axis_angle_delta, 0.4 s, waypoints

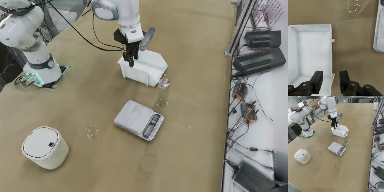R 497 96 173, 0 9 -100, -11 -99 -9, 32. Camera 779 -587 836, -20 58 -79, 95 31 -1

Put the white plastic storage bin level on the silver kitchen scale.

position: 0.0 1.9 -8.7; rotation: 0.60 -0.17 -0.78 1.4; gripper: 3.2
